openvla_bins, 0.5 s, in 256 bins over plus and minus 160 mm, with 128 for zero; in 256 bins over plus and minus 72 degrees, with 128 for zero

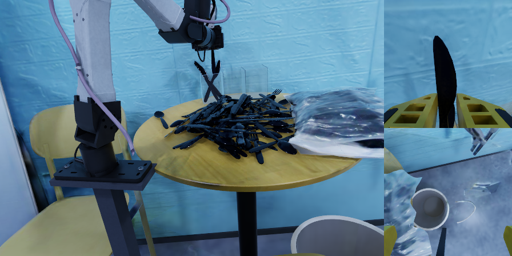R 523 -310 498, 23 60 77, 96 -2 -27, 94. L 67 -285 883, 29 -21 93, 96 -1 -30, 15. Camera 283, -12 -92 -38

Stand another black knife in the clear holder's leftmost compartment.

128 128 128 128 128 128 255 128 159 135 128 127 128 30
